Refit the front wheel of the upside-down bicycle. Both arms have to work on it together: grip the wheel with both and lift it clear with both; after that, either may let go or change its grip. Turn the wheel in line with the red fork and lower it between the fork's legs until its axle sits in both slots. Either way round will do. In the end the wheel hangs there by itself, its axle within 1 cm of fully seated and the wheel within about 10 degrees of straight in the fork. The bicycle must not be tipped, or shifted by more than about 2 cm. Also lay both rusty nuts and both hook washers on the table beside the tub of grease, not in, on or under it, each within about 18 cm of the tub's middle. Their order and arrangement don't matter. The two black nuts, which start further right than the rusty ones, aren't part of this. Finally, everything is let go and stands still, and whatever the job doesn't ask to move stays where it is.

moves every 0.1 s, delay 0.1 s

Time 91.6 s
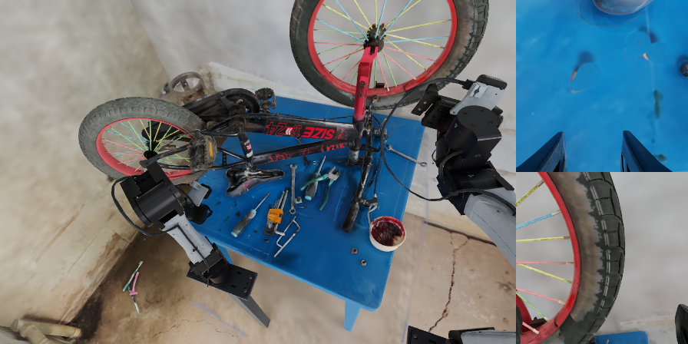C551 R586615380537495593590526466097 L406724383526585545587500450036

L476493506506503495500
L479495506507504495500
L478499506507504494500
L471502506507503493500
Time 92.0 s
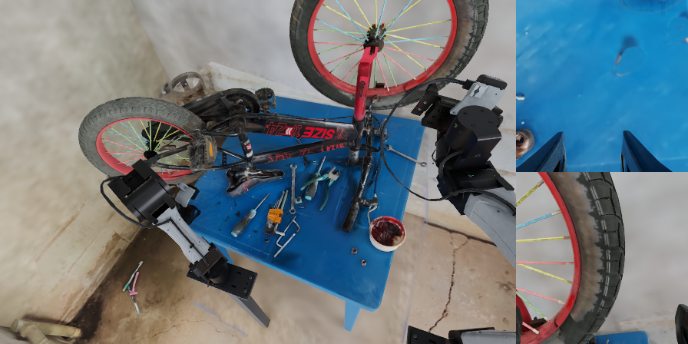C551 R586615380537495593590526466097 L395725385527584548587501450036

L476499506507502494500
L484500506507503495500
L491502506506503494500
L491505505506502494500
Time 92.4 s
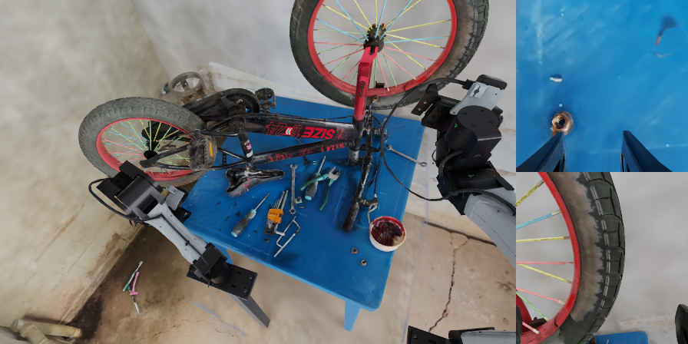C551 R586615380537495593590526466097 L386728386528582551586502449036

L491503505506501494500
L492500505506501495500
L494498506505501496500
L496498506505501495500
